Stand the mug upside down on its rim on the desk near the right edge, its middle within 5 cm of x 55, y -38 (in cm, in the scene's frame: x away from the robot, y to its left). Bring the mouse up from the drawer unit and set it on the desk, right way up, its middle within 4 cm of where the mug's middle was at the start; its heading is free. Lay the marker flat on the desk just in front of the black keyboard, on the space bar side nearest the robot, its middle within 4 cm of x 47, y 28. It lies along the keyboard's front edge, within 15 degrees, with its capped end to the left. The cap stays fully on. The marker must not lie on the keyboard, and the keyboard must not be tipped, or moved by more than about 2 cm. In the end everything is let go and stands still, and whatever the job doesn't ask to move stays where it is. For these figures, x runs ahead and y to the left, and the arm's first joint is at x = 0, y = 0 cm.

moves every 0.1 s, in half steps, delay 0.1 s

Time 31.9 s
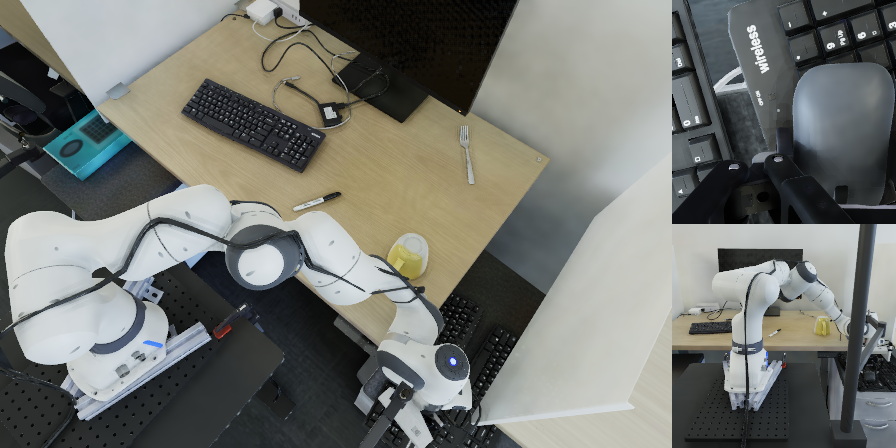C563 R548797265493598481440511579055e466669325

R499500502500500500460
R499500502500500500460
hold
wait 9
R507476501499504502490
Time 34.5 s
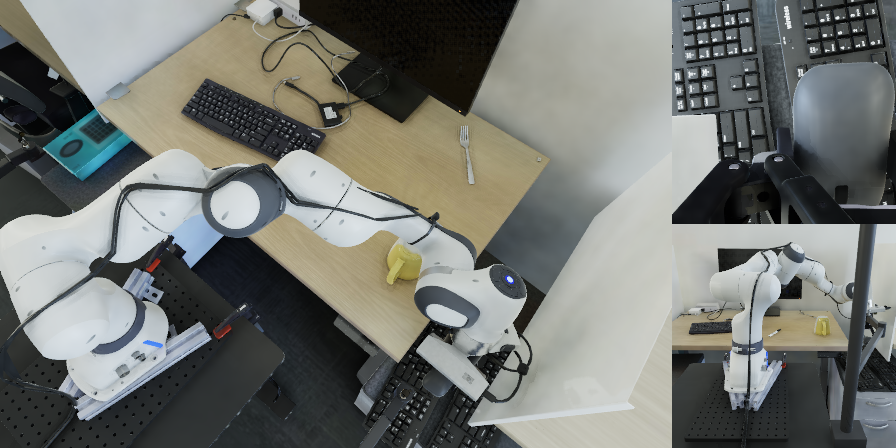C563 R559749282487594470428512568055e459648339

R453340542511500499490
R451338540513504500490
R451356563509508502490e441386511
R453374583507512504490
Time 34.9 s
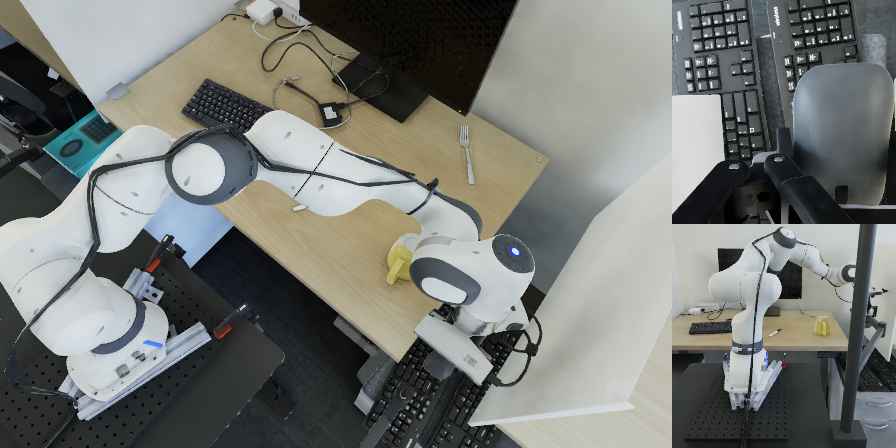C563 R555727288490596475429510569055e452634343

R456414598505514504490
R459444601502514504490
R462468593497514503490
R472478560495510503490
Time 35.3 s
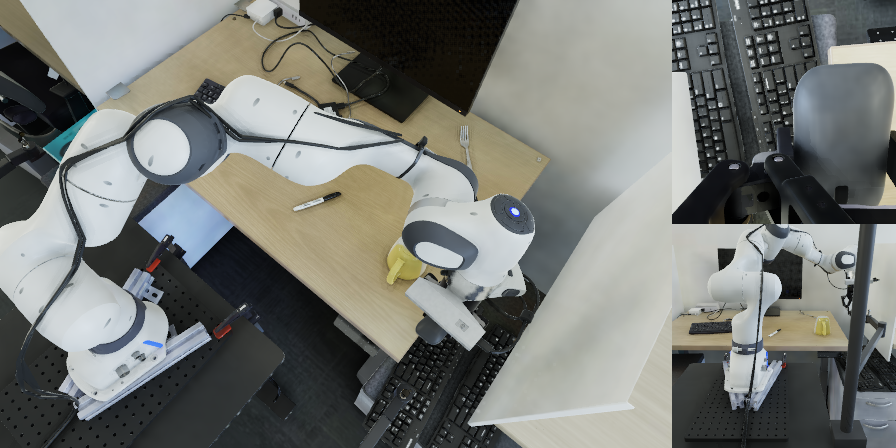C563 R550718307488598481432506573055e445625347

R474482554495510503490
R474480556495512503490
R474478569496512502490
R480476556496510502490
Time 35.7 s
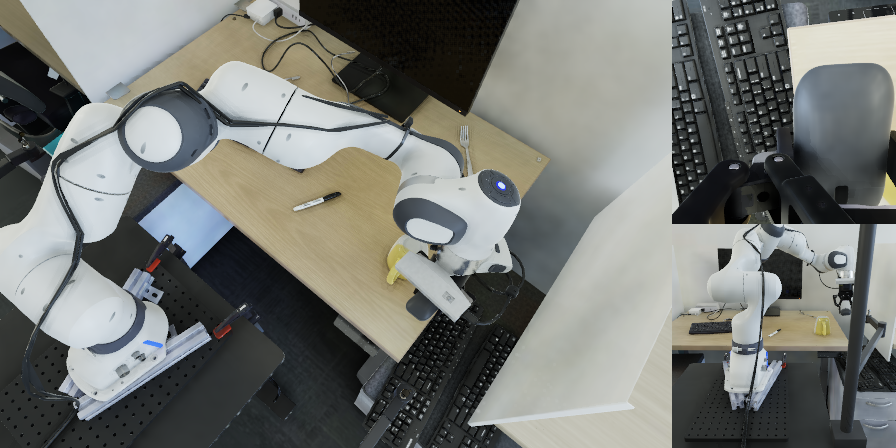C563 R546718317487597482434505575055e441623351

R479476563497510500490
R478476567497512500490
R475478578499514502490
R480478562499512502490
